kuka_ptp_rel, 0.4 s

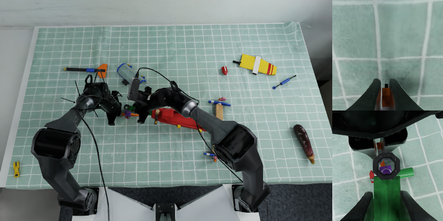R joints 43 119 -91 36 38 -60, 331 117 103, 11 60 -79, 98 -18 0, 22. L joints -10 110 -68 -13 52 -91, 336 194 28, -2 -16 -99, 100 -3 -1, 6. Camera 6 0 928, 36 -1 -93, -2 -100 0

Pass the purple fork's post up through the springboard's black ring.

R: GRIP(8.0)
L: PTP_REL {A1 0.08, A2 -0.23, A3 0.48, A4 -0.30, A5 -0.26, A6 0.11}
L: GRIP(0.0)
